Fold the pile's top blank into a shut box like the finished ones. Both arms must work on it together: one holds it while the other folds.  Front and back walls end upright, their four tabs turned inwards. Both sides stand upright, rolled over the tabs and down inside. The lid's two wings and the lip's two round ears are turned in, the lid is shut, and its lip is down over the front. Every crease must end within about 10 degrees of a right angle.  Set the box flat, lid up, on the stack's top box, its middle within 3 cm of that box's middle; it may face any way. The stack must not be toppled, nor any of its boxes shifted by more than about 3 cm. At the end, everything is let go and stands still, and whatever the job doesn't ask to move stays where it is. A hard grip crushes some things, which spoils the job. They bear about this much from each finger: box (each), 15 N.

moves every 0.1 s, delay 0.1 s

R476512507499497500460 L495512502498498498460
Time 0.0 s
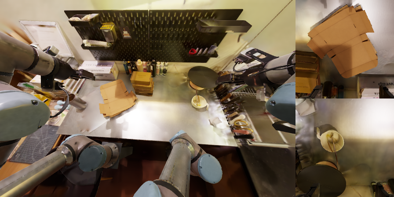C560 R597584315504587549400500507087 L418584324504588547400501505087

R452524514498495500460 L490524504495497496460
R430535521497492500460 L486535505493496494460
R415543526496491500490 L483543506491495493490
R407546528496490500460 L481546507490494492460
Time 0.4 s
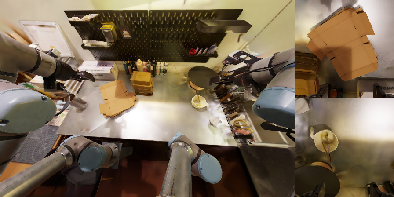C560 R583591319501588547400500501054 L415591325506590543400506502052

R403548528496490500472 L480548507490494492475
R401549528496490500485 L480549507490494492485
R400549528496490500484 L480549507490494492485
R400550528496489500495 L480550507490494492500
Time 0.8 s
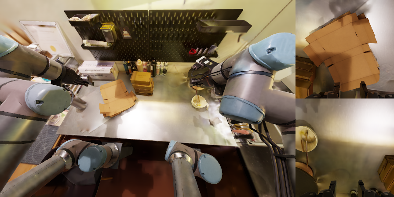C560 R560603326497590544400500493032 L410602326510593536401512497032

R400550528495489500500 L480550507490493491500
R399550528495489500500 L480550507490493491500
R399550528495489500500 L479550507490493491500
R399550529496490500500 L479550507490494491500
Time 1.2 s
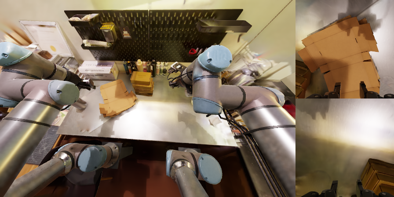C560 R536615333493592539401499484032 L405614328515595529402519490032

R399549529496490500500 L479549507490494492500
R400549529496490500500 L480549507490494492500
R400549529496489500500 L480549507490494492500
R400549529496489500500 L480549507490494492500
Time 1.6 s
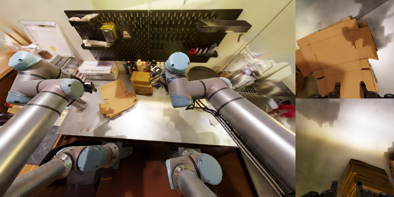C560 R515625340490593536403499477032 L401624330520595523404523484032

R400550529496489500500 L480550507490493491500
R399550529496489500500 L480550507490493491500
R399550529496489500500 L480550507490493491500
R399550529496489500500 L480550507490494491500
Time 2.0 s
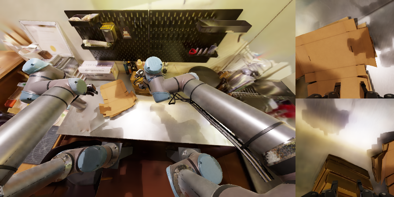C560 R491637347487594532405498468032 L396636331525595516407529477032

R400550529496490500500 L480549507490494492500
R400550529496490500500 L480549507490494492500
R400550528495490500500 L479548508490494492500
R412544525496491501500 L482542507491494493500
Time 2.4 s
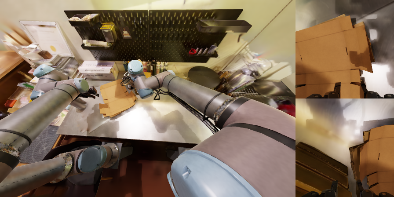C560 R465650355484595526409496459032 L391649333532594508411533468032

R424539521496492500500 L484536506493495494500
R447527514497494500500 L489525505495496495500
R466517509498496500500 L493516503497498497500
R481510504 L496509502
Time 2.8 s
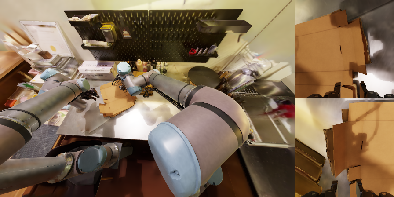C560 R450657359483596523411495454032 L388656334536593505414535464032

R490505502 L498504502
R495503501 L499502501
R497501500
hold
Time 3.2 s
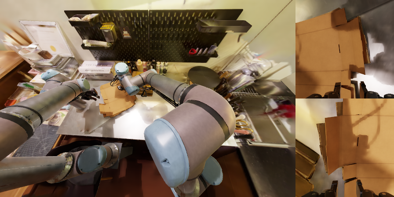C560 R448658359483596523412495453032 L388657334536593504414535463032

hold
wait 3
R498515504501500501500 L505512502
R495529507502501502500 L511525503501500502500
R493544511503501503500 L517537504
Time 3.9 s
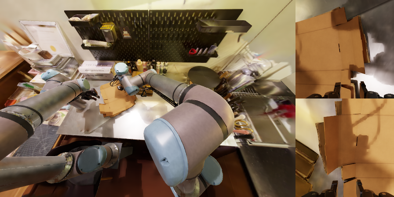C560 R447661360482596523412495453032 L389659335536593505414535464032

R491554513504501503500 L521546504502500503500
R491551512503501502500 L520545503
R492547511 L518541503
R493537508 L514533501
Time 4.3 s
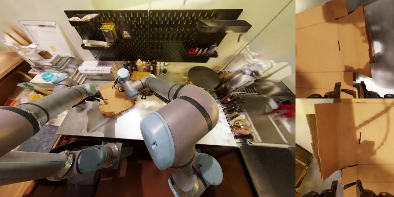C560 R445671363480595526412494454032 L393668336534594506413534464032

R494530506 L511526501
R496520505 L508518500
R497511504 L505511499
R496505501 L506506500
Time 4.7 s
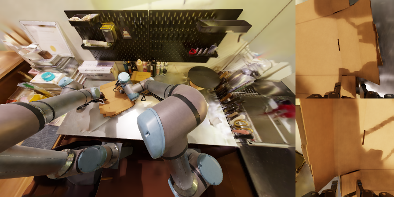C560 R444678364480595526411494454032 L395674337534594507413534464032

R494501498 L507502501
R494497496 L508498502
R493494495 L509496502
R494492494 L508495502
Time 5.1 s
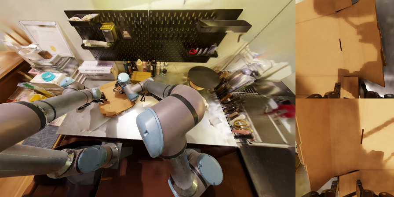C560 R443678363480595526411494454032 L397674337534594507413534464032

R493490494 L507494502
R492489493 L505495501
R491489493 L503496501
R492491494 L502498500
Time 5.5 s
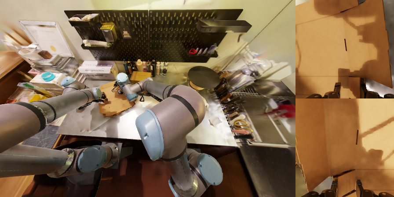C560 R441677361480595526411494454032 L398673338534594507413534464032

R493493495
R495495497501500500468 L501499500499500500468
R497496498501500500468 L501499500499500500468
R498497499501500500468 L501499500500500500468
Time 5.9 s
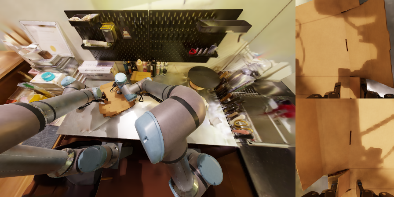C560 R440676360480595526412494454032 L398673338534594506413534464032

R499497500
R499497501500500501481 L500500500500500500484
R500498501500500501495
R500498501
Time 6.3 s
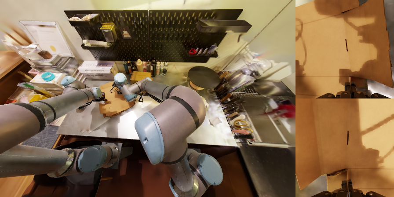C560 R439675360480594526412494454002 L398673338534594506413534464002

hold
hold
hold
hold
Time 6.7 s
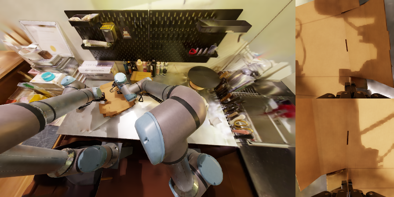C560 R439675360479594526412494454002 L398673338534594506413534464002

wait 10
R500484499 L499483499
R499468498 L499467498
R499452494 L499451495
R498441491 L499441491
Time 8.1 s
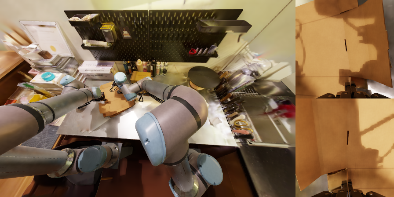C560 R440671360480594526412494454002 L398669337534594506413534464002

R505440470502503500498 L504441474502502501498
R511441451503505501498 L509443459504505501498
R519448432505507501498 L515450443505507502498
R524454418505509501498 L519457431505509502498
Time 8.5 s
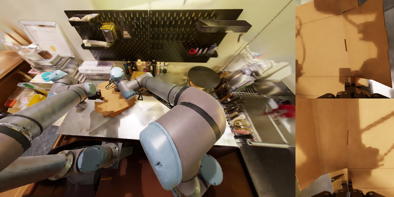C560 R441657352480594528410494456002 L399654331534594507412534466002

R537461414506510502498 L531464430506511502498
R548466414506512502498 L542469432506512501498
R566473423506514502498 L559476444505514501498
R580479433505515501498 L573482456505516500498
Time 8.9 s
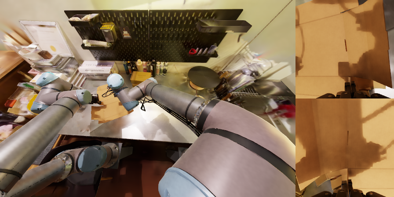C560 R451647332482592534407496464002 L407645315533594508409534476002

R591485443504516501498 L585488469504517500498
R598489451504517501498 L592491477504517500498
R603492458504517501498 L597494484504517500498
R605494462504517501498 L600495489504517500498
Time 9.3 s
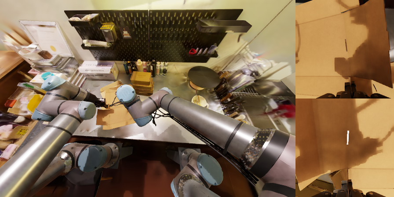C560 R473644319487591540403496477002 L427643308533594507406534490002

R606496466503516501498 L602497492503517500498
R606498470503516500498 L603498494503516500498
R605500474503514500498 L604500497503515500498
R604501478503513500498 L604501498503513499498
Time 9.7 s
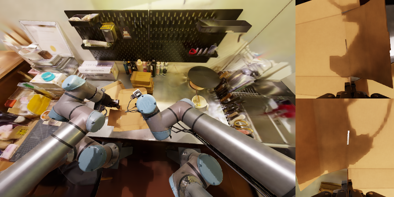C560 R502642311493589544400496491002 L455642306534594505406534505002

R604503482503513500498 L604503501503512499498
R603504485503512500498 L605504503502512499498
R603505487502512500498 L605504505502512499498
R603505488502512499498 L605505507502512500498
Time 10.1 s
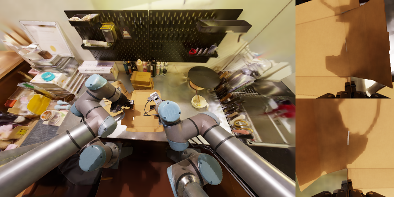C560 R524643308497588546400496500002 L477642307535593504407535514002

R601508491502512499498 L605508510503512500498
R600511494503512499498 L604511513503512500498
R590521506502510499498 L594521522503510500498
R579530518502508500498 L583530531502508500498
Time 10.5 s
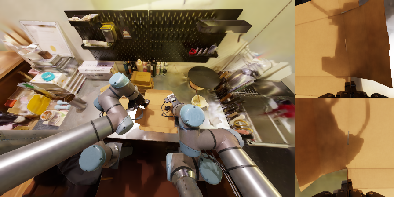C560 R549644306502588548401497510002 L501644310536593502409534524002

R561540532501505500498 L564541540501505500498
R546547542501503500498 L548548548501503500498
R532554548 L534554551
R521557551 L523558552
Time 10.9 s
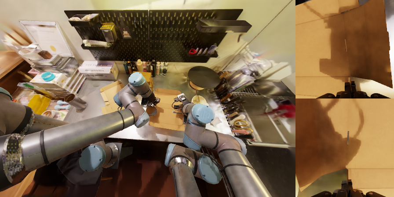C560 R563654314505587548401497514002 L516654320535594502410534528002

R510558545 L512558545
R502558538 L503558538
R496553527 L498553528
R493549520 L495548520
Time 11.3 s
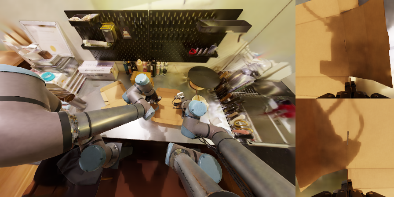C560 R565670326505587549401497515002 L519669332535593502410534528002

R494538512 L495538512
R495529507 L497529507
R497519503 L499518502501498506498
R498511501 L502510500502495512498
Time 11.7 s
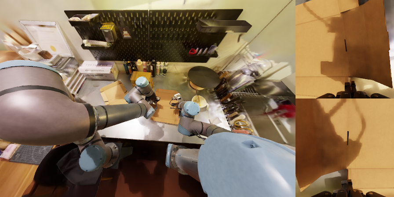C560 R564677328505587549401497515002 L518677334534594502410533528002

R498506501500501499498 L504505499503492519498
R499502501 L506502498504490524498
R499501501 L507499498504490525498
R499500501500501498498 L507498498504490525498
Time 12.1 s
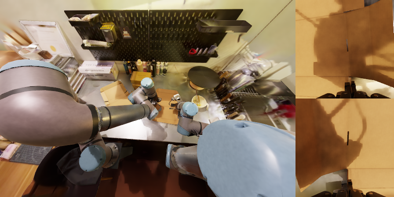C560 R564678328506587548401498516002 L519678334520598506404518522002

L505499498504492520498
L505499498503493516498
L503499498502496510498
L502500499501497506498
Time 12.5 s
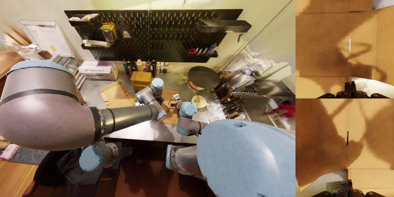C560 R564678328507587548401499516002 L520678334503600509401501516002

L502500499500499503498
hold
hold
hold
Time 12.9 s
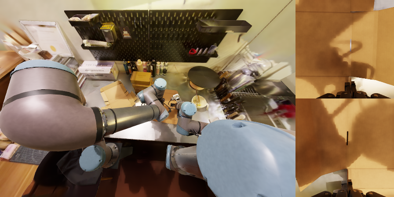C560 R564678328508587548401500516002 L520678334500600510401499515002

hold
hold
hold
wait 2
L500500500500500500516
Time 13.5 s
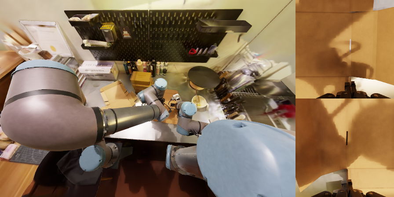C560 R564678328507587549401499516002 L520678333500600509401499515002

L500500500500500500516
L500500500500500500516
L500500500500500500516
hold
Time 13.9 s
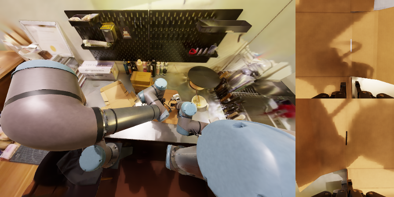C560 R564678328507587548401499516002 L520678333500600509401499515018

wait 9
L500486499
L500472497
L492467486499500491500
L485466474498500482500
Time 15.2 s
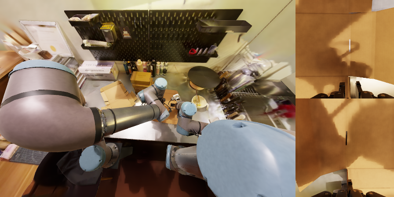C560 R564678328507587548401499516002 L520673332502600509401500515018

L475475458497500471500
L467484447495499462500
L463492437494500466482
L462496431493501472482
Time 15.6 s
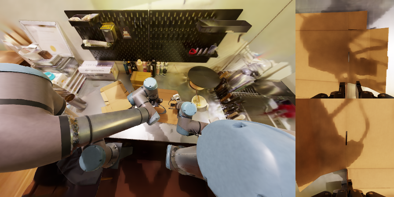C560 R564678328507587548401499516002 L514669323524597506404523514018

L462500427492502481482
L463502424491503487490
L468511431491503492500
L473519438492503494500
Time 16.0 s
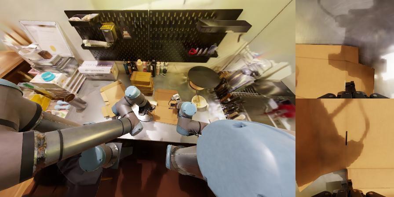C560 R564678328507587548401499516002 L505669306539592499409539513000

L483532458494503496500
L492542476496502498500
L498543489
L501541497
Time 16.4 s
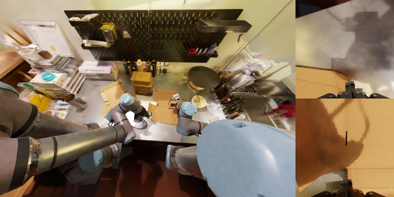C560 R564678328507587548401499516002 L501678297541591494410542513000

L502530499
L501519500
L501511500
L500505499
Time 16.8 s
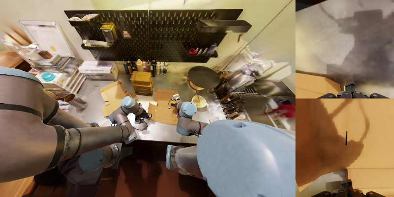C560 R564678328507587548401499516002 L502684297541591494410542513000

L505500499
L510497498
L514491498
L517486499
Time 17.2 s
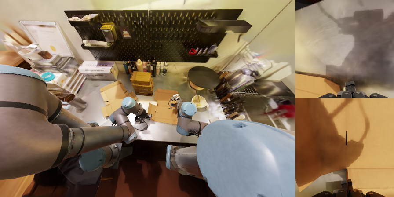C560 R564678328507587548401499516002 L503684296541591494410542513000

L518484499
L519482499
L521484498
L522486498
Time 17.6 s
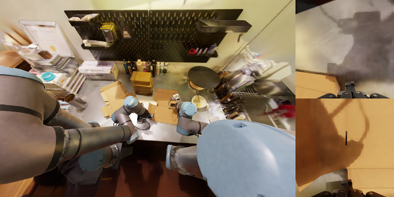C560 R564678328507587548401499516002 L507680296541591493410542513000

L521489498
L519492498
L514495498
L509496499
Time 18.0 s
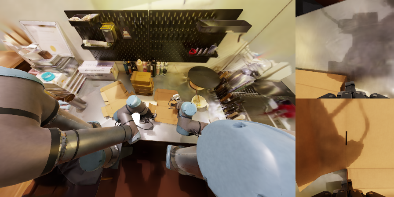C560 R564678328507587548401499516002 L511679296541591494410542513001

R500500500500500500516 L506498499
R500500500500500500516 L503499500
R500500500500500500516 L502499500
R500500500500500500516
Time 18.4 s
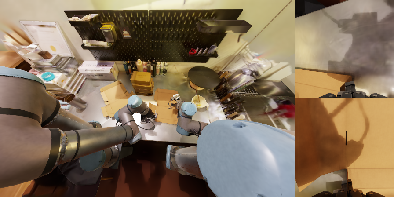C560 R564678328507587548401499516013 L512678295542591494410542513000

R500500500500500500505
hold
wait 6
L496484501
L492469502
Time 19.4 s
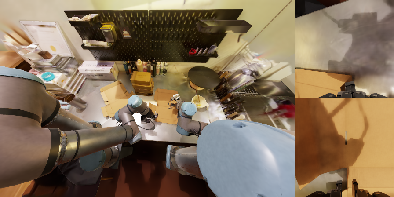C560 R564678328507587548401499516018 L513678295541591494410542513000

R499488494 L501464510508512499522
R498477487 L511464517516524499522
R498470491498500502482 L524473525525537498522
R499466497496499504482 L533482531531547498522
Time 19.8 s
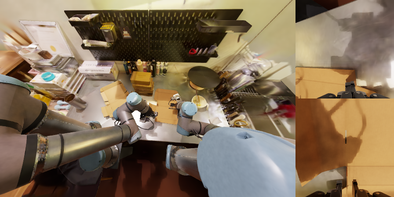C560 R564674326507587548401499516018 L514669299542591497415540533019

R501470509493499507482 L540489534535554497507
R503473521491498508490 L543495536538557498500
R504479524491499508494 L545499536539559497500
R504484524491499508500 L544501535540560497500
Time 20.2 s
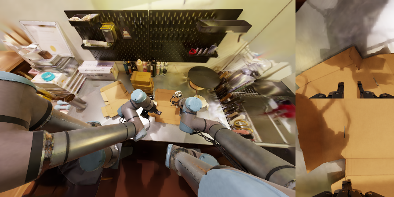C560 R564668329502590543401495515000 L523667306544590504437528572022

R503489517494499506500 L541514531534551498500
R502493511496499504500 L537525526528542499500
R501497506498500502500 L530541518519528499500
R501499503 L523553511511517500500
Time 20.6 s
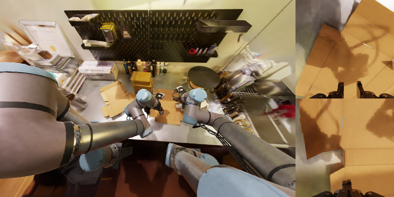C560 R565665333497592539401491515000 L533672314548587509474504597022

L515550505506509500500
L509544502503504500500
L505533500
L502524500
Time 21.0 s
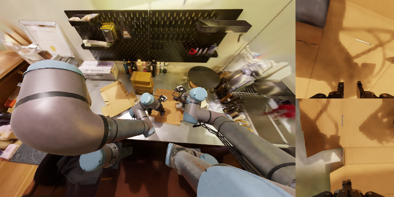C560 R565665334497592539402491515000 L536682315549586510480500598022

L500517499
L499511499
L499507499
L499504499
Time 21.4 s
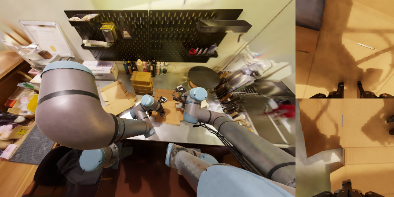C560 R565665334497592539402491515000 L537685315549586510480500598022

L499503499
L499502500
L499502500
L499502500
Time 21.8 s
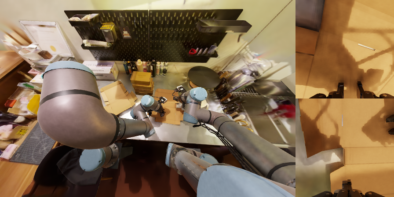C560 R565665334497592539402491515000 L537685315550586511480500598022

L499502499
L499502499
L499502499
L499502499
L498502499
L498502499
L498502499
L498503499
L498503499
L499503499
L499503499
L498503499
L498503499
L498503499
L498503499
L498503499
L498503499
L498503499
L498503499
L498503499
L498503499
R501512499 L498503499
R502525499 L498503499
R502530500 L498503499
R502532501 L498503499
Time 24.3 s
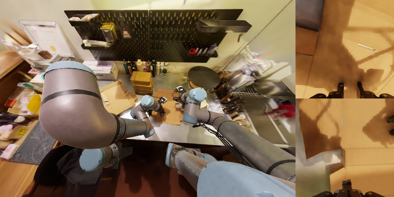C560 R565669334498592539402491515000 L537685315550586511480499598022

R501524501 L498503499
R500516501 L498503499
R499509493 L498503499
R498505486 L498503499
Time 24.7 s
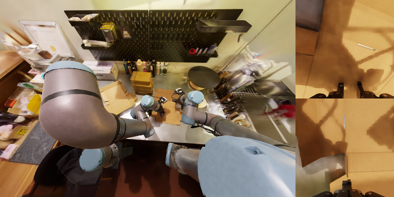C560 R565674334498592539402491515000 L537685315550586511480499598022

R497501479 L498503499
R496498474 L498503499
R496499472 L498503499
R495501470 L498503499
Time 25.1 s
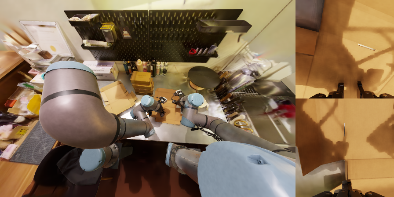C560 R564674329498592539402491515000 L537685315550586511480499598022

R495505471 L498503499
R496508472 L498503499
R497509477 L498503499
R498508482 L498503499
